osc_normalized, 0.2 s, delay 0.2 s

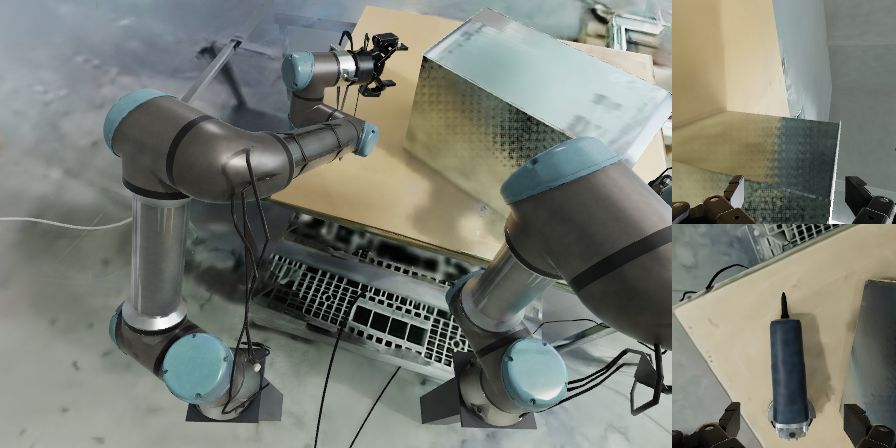R 352 -694 210, 26 -23 -94, 66 75 0, 87. L 716 -95 315, 51 -80 -32, 25 -22 94, 88. Camera -119 48 933, 51 1 -86, 2 -100 0

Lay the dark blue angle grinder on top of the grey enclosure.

[0.023, -0.018, -0.032, 0.010, 0.014, 0.007, -1.00, 0.000, 0.000, 0.000, 0.000, 0.000, 0.000, -1.00]
